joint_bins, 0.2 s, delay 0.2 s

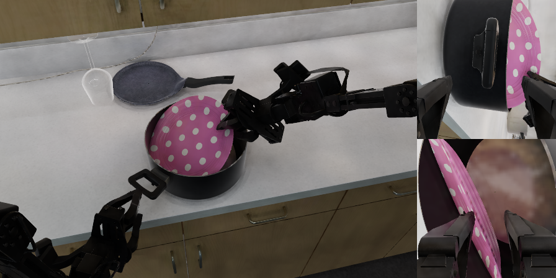R joints 3 38 5 77 30 -37, 554 -162 128, 52 51 -69, -23 -69 -68, 27. L joints -27 46 39 1 -74 -86, 425 56 102, 85 -46 -24, 18 -16 97, 66. Camera 48 7 709, 64 -16 -75, -25 -97 0

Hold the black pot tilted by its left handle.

128 128 128 128 128 128 106 130 131 113 128 139 128 248
